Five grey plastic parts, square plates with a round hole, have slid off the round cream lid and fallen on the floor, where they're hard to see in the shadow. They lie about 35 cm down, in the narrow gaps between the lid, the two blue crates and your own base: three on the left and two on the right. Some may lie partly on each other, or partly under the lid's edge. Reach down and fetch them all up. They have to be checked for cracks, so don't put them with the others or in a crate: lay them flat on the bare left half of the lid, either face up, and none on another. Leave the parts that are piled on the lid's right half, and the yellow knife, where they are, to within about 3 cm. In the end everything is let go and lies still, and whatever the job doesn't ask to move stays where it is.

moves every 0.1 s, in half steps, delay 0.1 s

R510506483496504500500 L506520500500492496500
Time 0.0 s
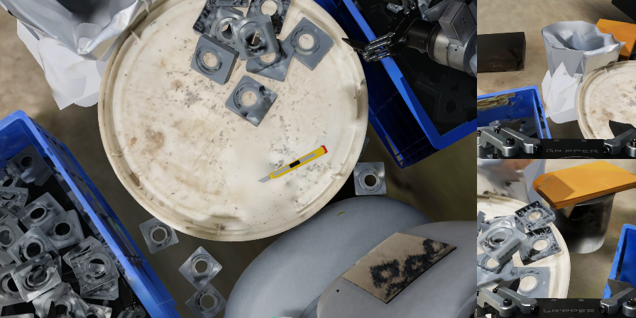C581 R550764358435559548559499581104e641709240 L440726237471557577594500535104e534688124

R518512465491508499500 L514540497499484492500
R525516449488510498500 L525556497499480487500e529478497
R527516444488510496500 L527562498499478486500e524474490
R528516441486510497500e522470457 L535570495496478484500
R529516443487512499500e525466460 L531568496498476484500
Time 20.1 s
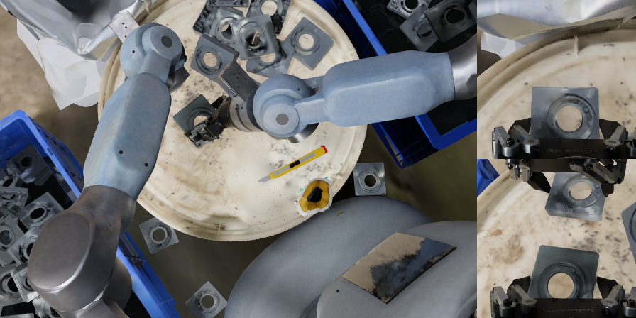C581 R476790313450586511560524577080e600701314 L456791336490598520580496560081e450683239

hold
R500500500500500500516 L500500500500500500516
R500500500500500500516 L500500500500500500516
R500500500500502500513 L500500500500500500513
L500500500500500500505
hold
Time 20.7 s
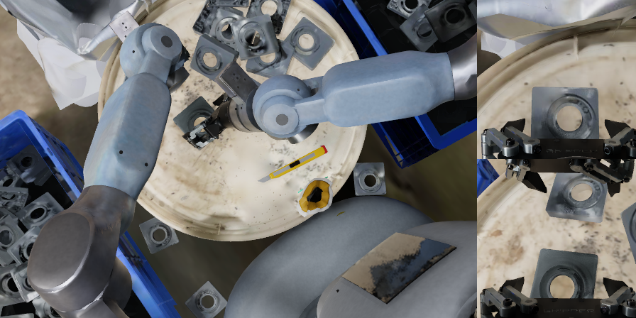C581 R476790313450586512560524576095e601701314 L456791336490598520580496560095e450683239

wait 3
R512482497 L501478493
R524464495 L505458485
R534448493499500498509 L505448474
R538440487499500498509 L505450464499500498500
R539438484499502498506e536470520 L507460454499500496460e458472465
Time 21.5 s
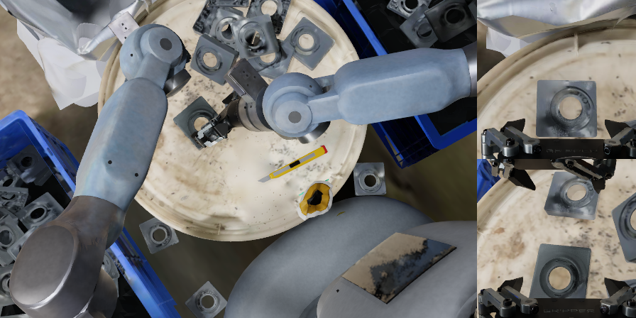C581 R481783312451586512561524576099e606699315 L457783332490598519580497560096e445680235

R542444481e532468522 L505464453499500498460e460470464
R543446483499502498500 L500472440496502501460
R548452481497504497500 L506478433497502497479
R552460479495506498500 L507484431497500497491
R558470477495506498500 L504486429
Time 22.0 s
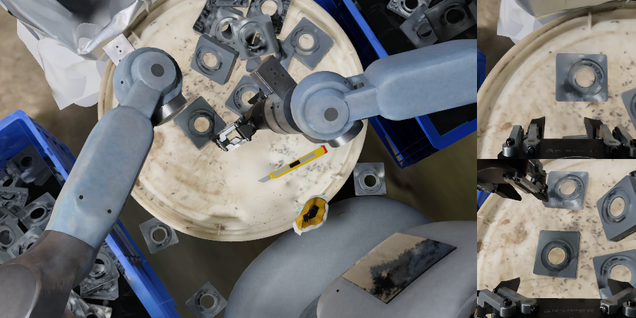C581 R493770308454588512565524573103e616692318 L458776318492598517580496560047e436675224

R563482475495506498500 L510488427497502497500
R565488474495506498500 L507490426496502495500
R568496475494504496500 L505494427
R565498474495504498500 L506496424495500498500
R566502476493506499500 L508498424495500498500
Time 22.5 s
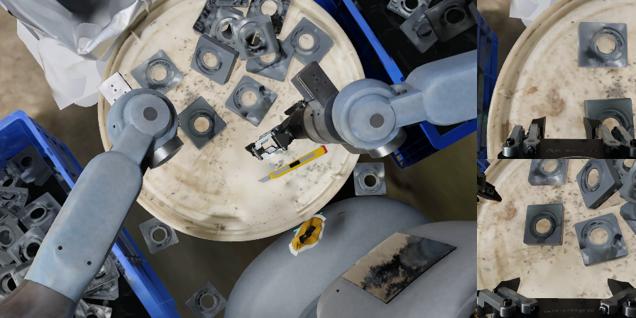C581 R509766302457590510569525568103e629687316 L459772301494599515580495560047e430673210

R567506473493506499500 L507496426497500497500
R568510475495506498500 L506500422495500498500
R565512474495506498500 L506500424
R567516473493506499500 L508502424495500498500
R568518475493506499500 L508504424494500496500
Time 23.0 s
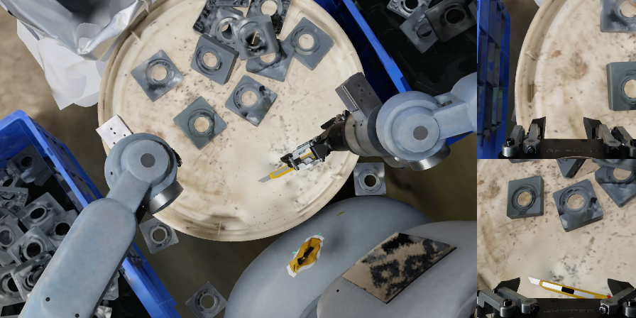C581 R525768296458590508573528562103e642678313 L461771283496599512579496561047e427670196

R569522474494506496500 L509506425496498495500
R567522473495506498500 L509506425497498497500
R567522473495508498500 L511510425495500498500
R569526474494508496500 L513512426494500496500
R565528474494508496500 L512518426494500496500
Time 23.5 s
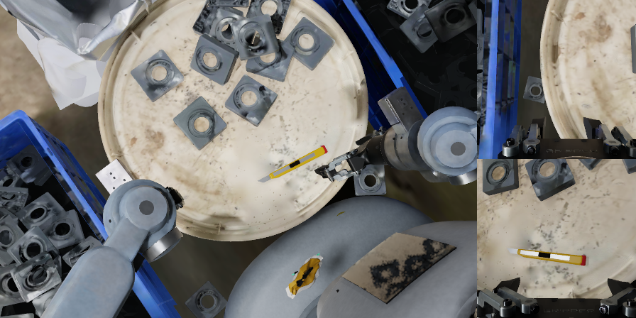C581 R542773290460591506578530555103e652669309 L463773265498600509579496561047e426667183

R567530478496508495500e527476481 L512522426495500498500
R565534479496508495500e523480482 L515528429495498498500
R565538480495510493500 L518532431494498496500
R562542484495510493500 L519540434492498497500
R561546484495510493500 L519544439492498497500
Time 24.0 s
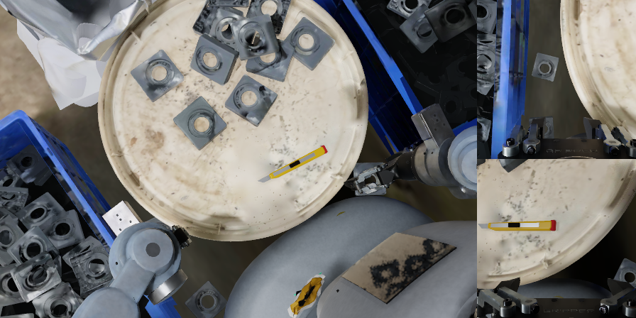C581 R557781285463593506583530547103e657664306 L466779249500600505578496562047e427665173

R558552490497512493500 L522552446492498497500
R555556491496514491500 L515558451493496499500e514528486
R548560492494514491500 L518562458493496499500e516536491
R541562494494514491500 L523564465493496499500
R537568500496514489500 L519566473495496498500
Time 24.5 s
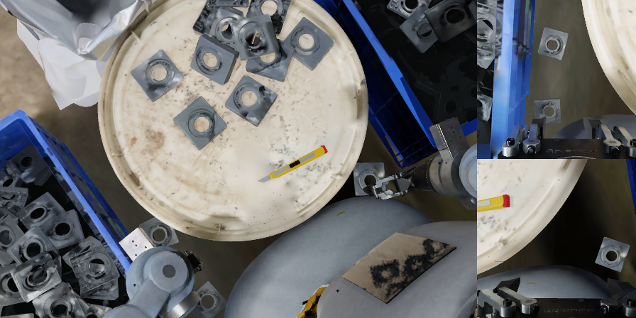C581 R569794282469595506590527535103e658666304 L471792238502600500577498564047e430671171

R529570503496514489500 L519568471495498498500
R526570507497514488500 L514568471493498499500
R523572510497514488500e490550476 L517568474493496499500
R518572512497512488500e487552473 L515570477494496500500e524544506
R519572514497512488500 L514572475495498498500e527546502
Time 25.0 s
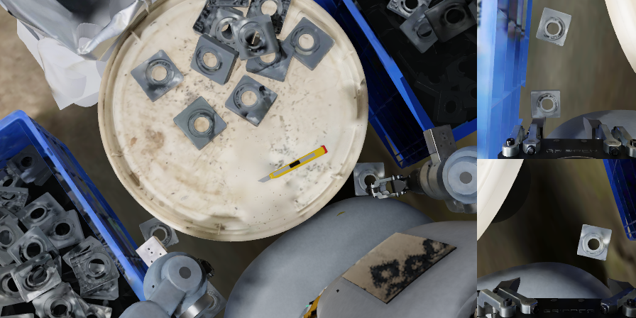C581 R574811283479598505595519523103e655678300 L476809233503600497576499565047e433680175

R516572513497512488500 L514570475495496498500
R514572514497512488500 L507570475496496500500
R509570518497512488500 L508570477495496498500
R510570520497510488500 L506572472495496498500
R508572520497510488500 L504572473495498498500
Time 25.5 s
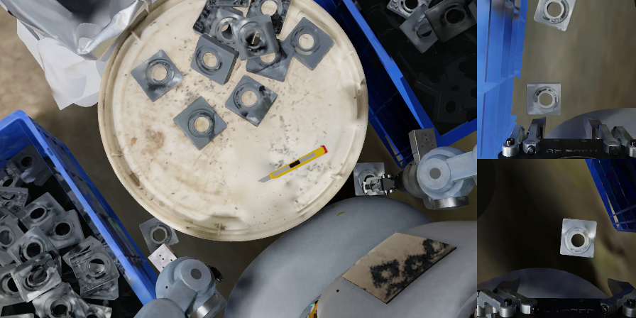C581 R577829284489599503599510512103e648690295 L479826230506600495574499567047e439690177

R510572520499510487500e464552474 L505570470495498498500
R507566519499508487500e465546473 L504564473e532538500
R510556513498506490500 L502556473496498500500e531534496
R511544513499506492500 L504546479495496498500
R507524512 L498526490
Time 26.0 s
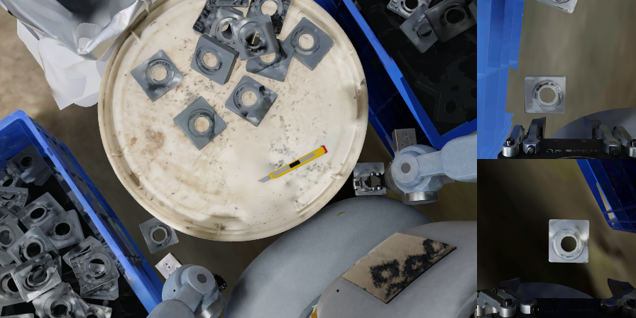C581 R578845287499600502600501505103e639702290 L482841224508599492573499568047e445698179

R503520507499502496500 L496520491
R500522506 L500522489
R499522509499502498500 L502522488
R503518507500504496500 L501518487497500499500
R503516507 L502516488
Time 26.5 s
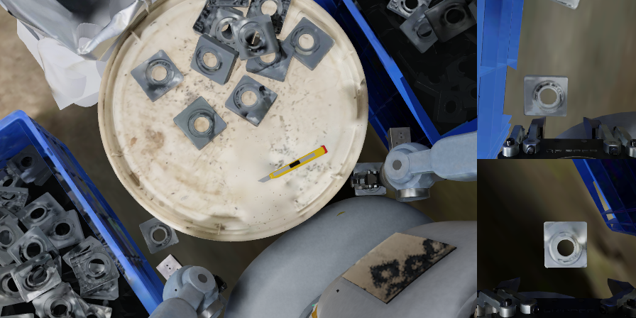C581 R579850287502600501600498502103e635705289 L482846224509599492573499569047e448701181

R499514507 L500516489
R501514508499502498500 L502514488
R500514506 L501514487497498499500
R500510506 L502512488
R502504506 L501506491
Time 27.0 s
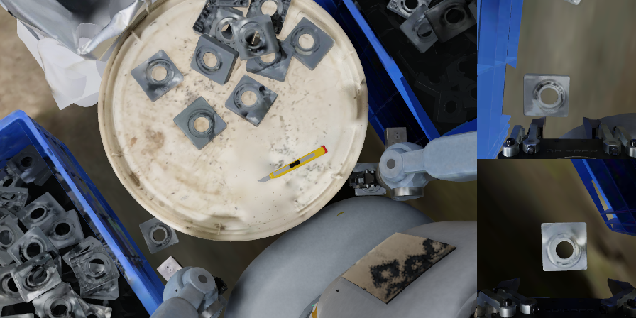C581 R579854288503600500600497501103e633707288 L482850223509599491572500569047e449702182

L500502494
L500502496
L500502496
L500502496
L502502495
L502500495
L500500496
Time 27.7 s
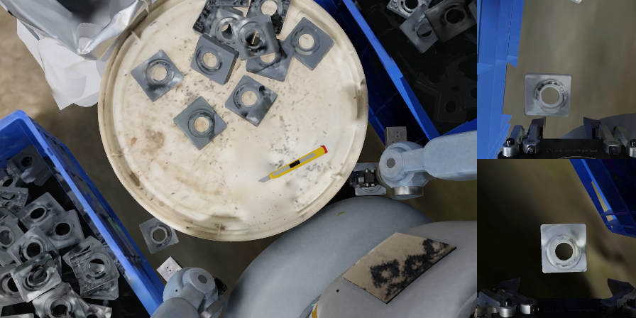C581 R579854289503600500600497501103e632708288 L482850222509599491572500569047e450703182

L500500496
L500500496
R502520506 L501522497503500501500
R504540509 L503544501505500502500
R508556514504500499500 L502562495504500505500
R512560515 L499568492505500507500
R514540507 L496546489
R514534509 L494540485500500504500
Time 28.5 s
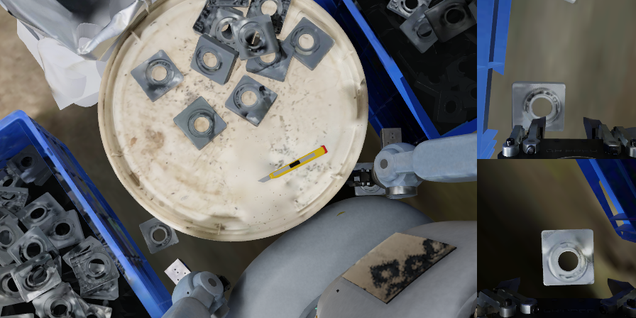C581 R578865291503600501600497500103e625712285 L483862224507600496572497569047e457709186

R507536506 L495542493
R505536502501498497500 L501540491501500502500e539524506
R508528503 L496530491e530518501
R508522503 L496526489
R505518502 L496522495501500502500
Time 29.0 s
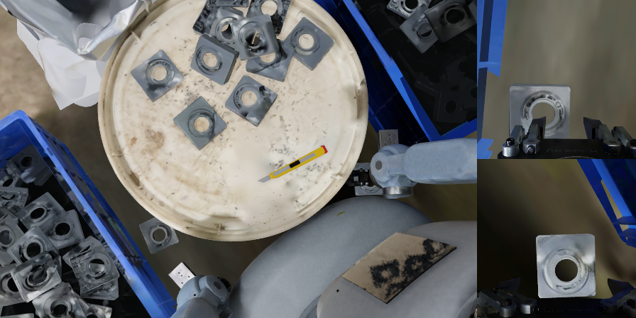C581 R579873292503600502600497501103e618716283 L483871223505600498573498569047e464714188

R504516500 L498518494
R503514501e488508485 L499516492
R504512500 L499514492
R504512499 L500514494
R507514495 L497516493
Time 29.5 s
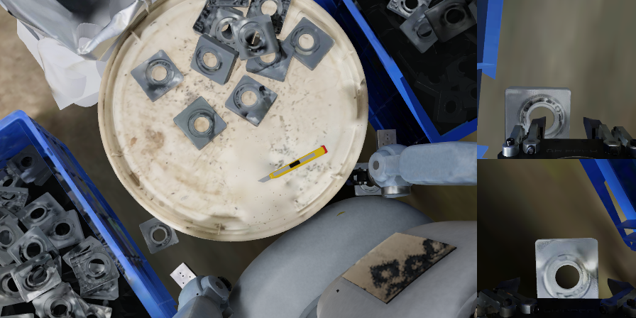C581 R579876293504600502600496501103e614718281 L483875223505600498573498569047e468716191

R503510497 L498510494
R503504501502498499460 L499504492498500501460
R501500502502498499460 L499502492498500501460
R499500498500500500460 L500502494500500500466
R499500498500500500460 L500500494500500500482
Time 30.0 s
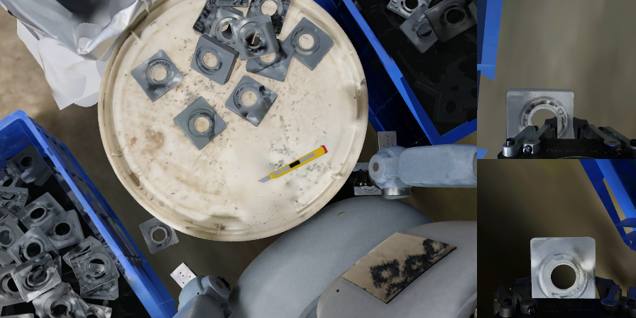C581 R580878292504600502600496501076e612719280 L483876223504600498573498569020e470717192

R499500498500500500460 L501500493498500501482
R499500498500500500460 L501502493498500501482
L500502494
L500500496
L500500496
L500500496
L500500494
L500500494
R497482499 L498484505502500499490
R496464500 L493466516
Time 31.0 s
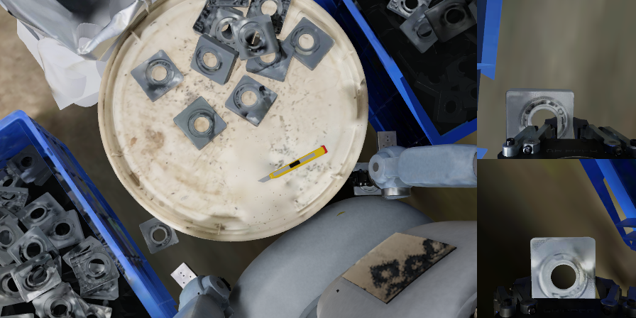C581 R580877292504600502600496501076e614718280 L483876223505600498573498568020e469716191

R492444501502502506490 L488450529506498498490
R487430501503502507490 L491442542509496496490
R483412496504500509490 L495432547511496496490
R474400500504500511490 L497422553515496494490
R476394494504502511490e582452502 L499408556517492493490e456460442
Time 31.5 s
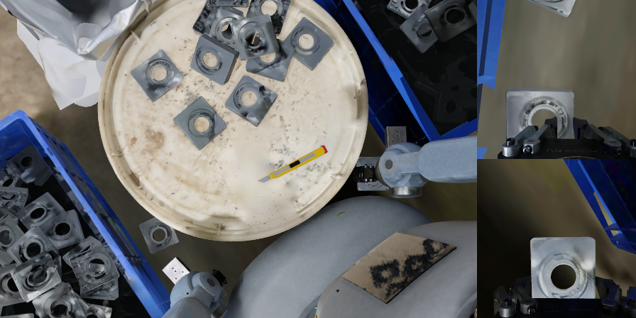C581 R579860294501600506600499500076e630710285 L481862231507600505571492570020e458709184

R478390494505502513490e578448497 L497398551517490493490e461456434
R487390488504500511490 L505388539516488491490
R494388491504498509490 L506382526516486491490
R495388487504496509490 L505380513512484493490
R500390483502496510490 L505380502509484494490e479442425
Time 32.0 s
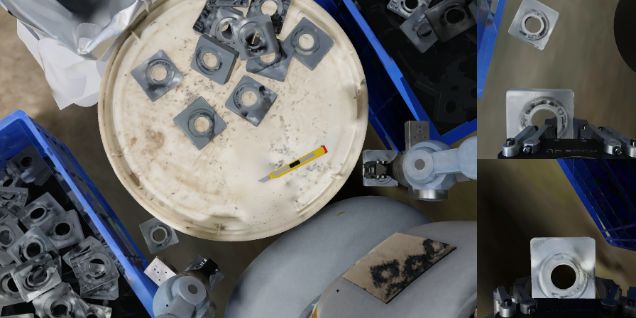C581 R577833293493599511600507499076e648695287 L480835240511598519562478575020e447696169

R501390480499494509490e555428508 L503378503506484493490e484442427
R505390481501494508490e550424508 L500378500504480494490
R502390478501492508490 L491378506502478495490
R501390476498488505490 L490378506500480496490
R486386482496486506490 L479384517497480499490
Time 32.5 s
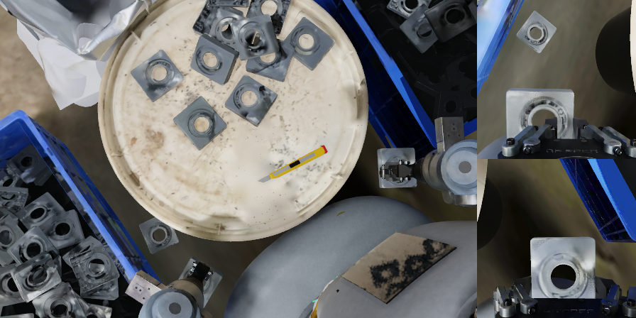C581 R579805289486598511599513505076e660677292 L479805239512596523547474584020e442681154

R476386484494484507490 L473388524495480498490e492462480
R460402486494482502490 L466402539495480498490e494482491
R450416492496482500490 L463418543496480500490
R436434502496484501490 L465438548494484502490
R436450508496484501490 L465448553494486502490
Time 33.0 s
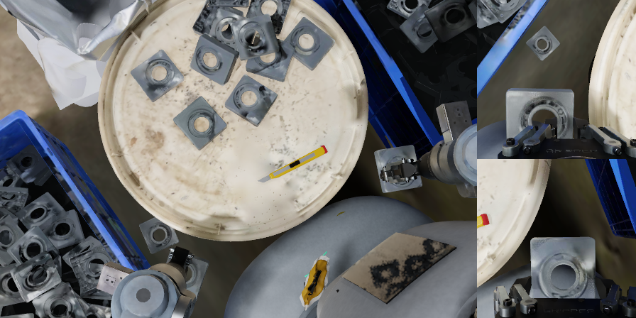C581 R572781285484599503597515518076e662665298 L472782245510598519530479593020e439674152

R432466508496486501490 L470460559496486500490
R428472509499486498490e468578489 L464466562496486501490
R426480510499486498490e455590490 L468474565496486501490
R423484511499488498490 L468478566494486502490
R429490515501488497490 L471484568494488500490
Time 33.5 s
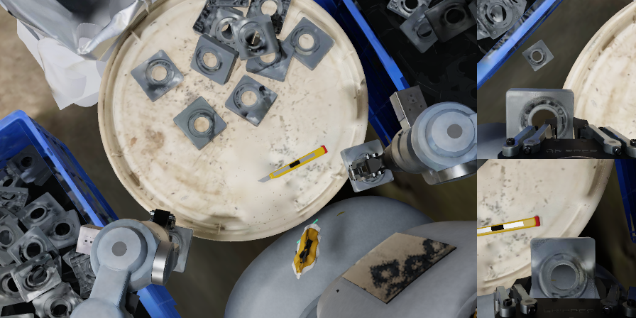C581 R555774286486599498594513530076e653681298 L465773259508599515518484597020e438681163

R425492511501488497490 L472488569496488500490
R430498508500488496490 L471492568494486502490
R428500507500488496490e412540539 L473496567494488502490
R431506510502490495490e408526550 L475500568496490501490
R430506513504488494490 L474504564494488500490e493500574
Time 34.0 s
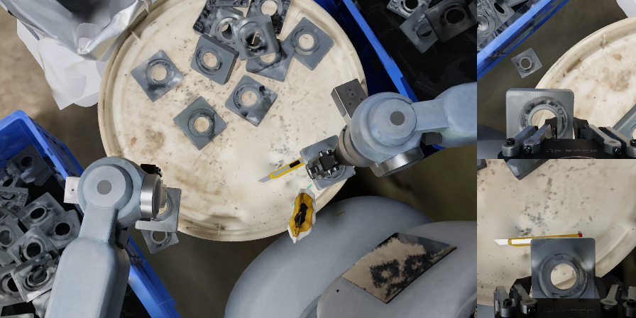C581 R537772287490599497591510540076e633697303 L460771277506599511508489599020e438689181

R430510508504488494490 L476506563494488500490e492494576
R430510513506490493490 L472508565494490502490
R434514513506490493490e400480557 L477512561494490502490
R433516516507488495490 L479516562494490502490
R434520513504490494490 L479518560494490500490e505492573
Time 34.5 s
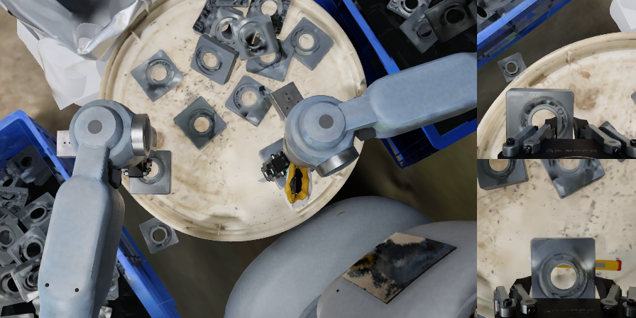C581 R518774288495600499587505550076e608697316 L455773294505600507500493600020e439691200

R435522509504490494490e408488524 L479520560494490500490e507488572
R437526514506490493490e409482521 L472524559494490502490
R441530515506492493490 L479528556496490501490
R466522511505496496490 L484522530498492501490
R478526509503496497490e458476514 L487524520
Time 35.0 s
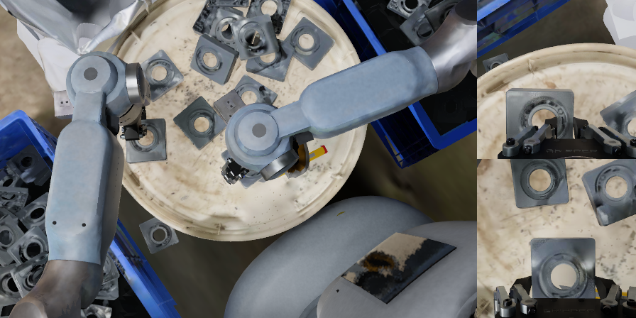C581 R503780289500600502582499557076e587695320 L452779309505600504492496600020e443690217

R475530508e452470521 L487528522496496501490
R474526515504496499490 L492528523
R485522510 L493520516
R491522506501498497490e470478510 L491520506
R495520504e470472516 L495518504500498500490
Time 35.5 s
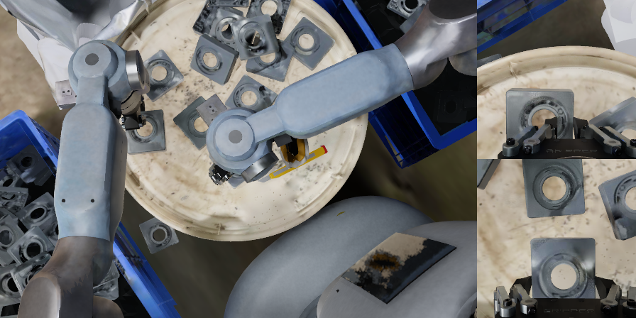C581 R497786289501600503580498559076e578692321 L450785314504600503489498599020e447691224

R496516512 L499516503
R499514507 L497516499
R497514503e481484507 L499516498
R496516501e478480509 L499516498e502496510
R497514508 L500516500e502496510
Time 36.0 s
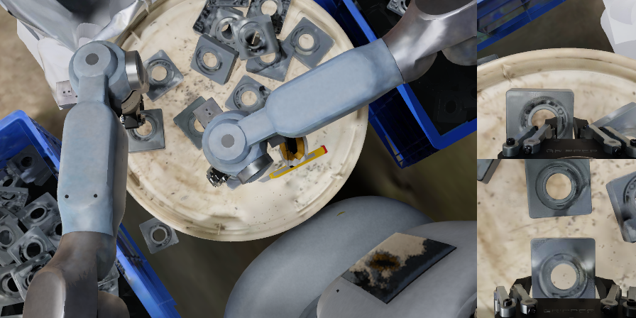C581 R496790289501600503580497560076e574688323 L450788315504600503489497599020e448692225

R499510507 L496510500
R500506504 L496504501
Re491490504
Re491490504
R500500504
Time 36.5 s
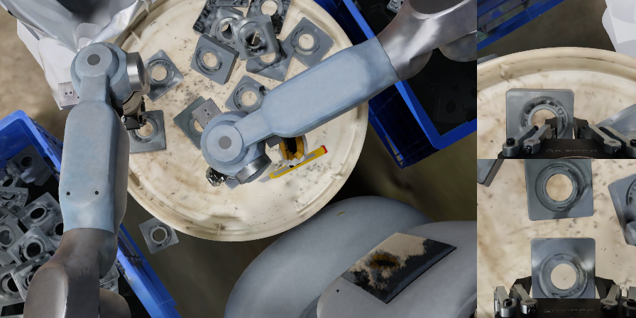C581 R496792290502600503580497560076e572686324 L450790315504600503489498599020e448692226

hold
hold
R501500502502500499516 L500500500498498501516
R501500502502500499516 L500500500498498501516
R500500500500498500513 L499498498500500500513
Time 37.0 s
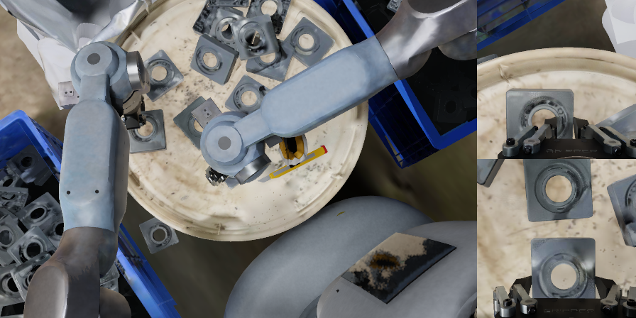C581 R496792290502600504580496560081e571686324 L450790315504600503488498599025e448691226

R501500502500498500505 L499500496
L499500496
L499500496
L499502496
R500492500 L499480492
R499484498 L497460488
R499476498 L498448473501506502500
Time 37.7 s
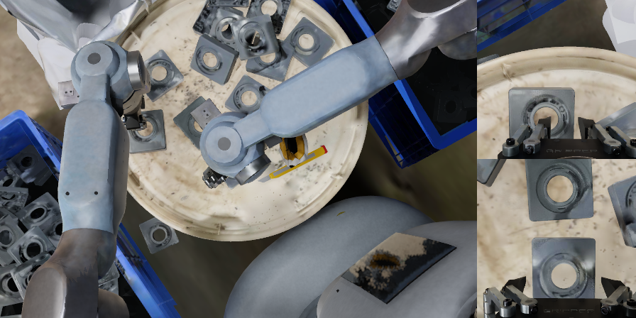C581 R496791290502600504579496561090e571685325 L450788314504600502489498599033e447691225

R499472498e496472517 L499442460504508505500
R500480500e491470516 L502464471503506503500
R501478504 L509480462503508503515
R507470501 L509482442501510504515
R510462504501502502500 L507484426502512506510
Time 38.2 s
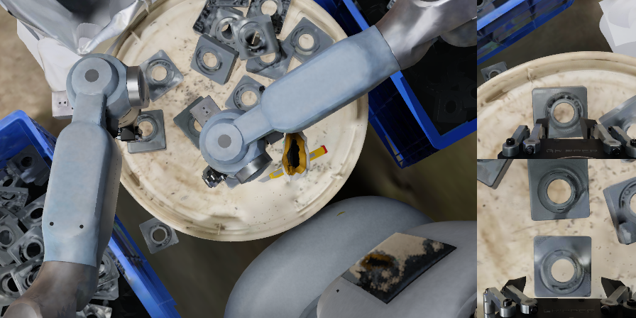C581 R496785290502600504579496561090e570680327 L449778306501600505495495600042e441688214

R514458507 L510488427503514507500
R518466508501500504500e516462524 L512492426505514507500
R517472510e516458524 L512492428504514505500e474474429
R524480512501500504500 L513496426502514506500e475468432
R527482513 L512496426503514507500
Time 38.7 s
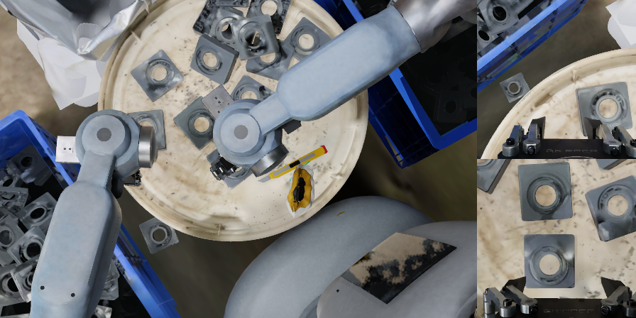C581 R500777293499600505580497560090e574673332 L450775288495600508507492599048e434684195

R529484512501500502500 L512496428503514507500
R524486512503498503500e523472515 L513502424503514507500
R525488514503500503513e523470515 L515504425505514507500
R527488515501500504513 L516506422502514506500
R527488515501500504509 L520510425502514506500
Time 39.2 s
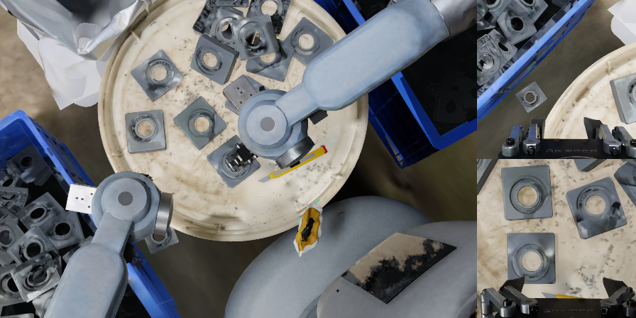C581 R507773297497600507580498560098e582668335 L451775271489598514520489597048e431678178

R529490512503500503500 L519512428503516507500
R527490513 L522518425501516508500
R527490513501500504500e530474510 L524522426503516507500
R526490516e530470510 L528528429503518507500
R527490515503498503500 L528534429501518508500
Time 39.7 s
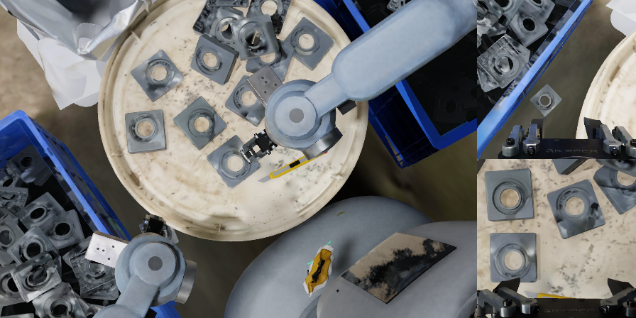C581 R514771301494599509580499560103e590663338 L455778254483596520535487593048e432672165

R527490515503500503500 L532544440501516508500
R530492512501500504500 L534550444499516509500
R527492515 L533558454499518507500
R529492514501500504500 L533562463499518507500
R525490514 L529566469499516509500e522540496
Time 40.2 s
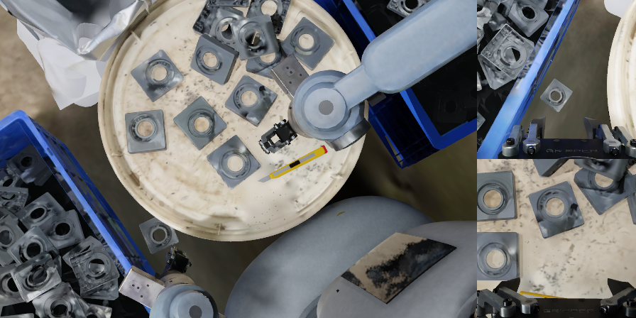C581 R521769305491599511580500560103e599659338 L461790243478594525551489585048e435673160

R529492512501500504500 L529568476499516507500e526546496
R525492514 L525572481498514505500
R530492512503500503500 L518570491499514507500
R527490515 L515572494499514507500
R529492512501500502500 L511574496499514507500
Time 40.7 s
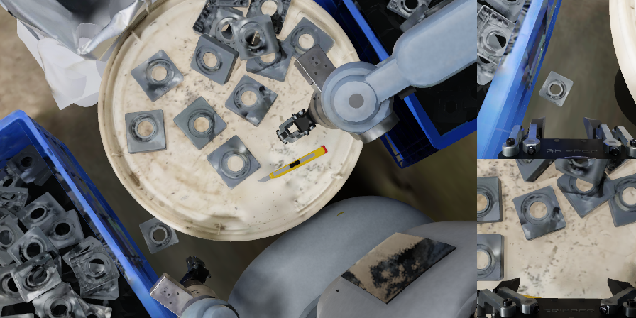C581 R528767309488598514580501560103e610656338 L467806241476592530564492576048e440684162

R526492516501500504500 L504574500499514507500
R527492513501500504500 L503572501498514505500
R529492512501500504500 L497572503498514505500e529540512
R529492512 L491572506498514505500e530540512
R529492514501500504500 L488572507497512503500
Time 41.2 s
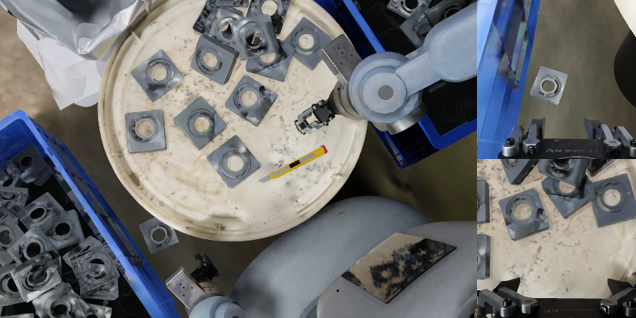C581 R534765313485598515580503560103e620652335 L469824243476591533575496566048e445694168

R526492516 L481568512497512503500
R529492512503500503500 L477568513497512503500
R527492515 L475568514497512503500
R519496503 L481540506499508503500e517520510
R514494507501502502500e527500487 L480534504499506503500e517516506
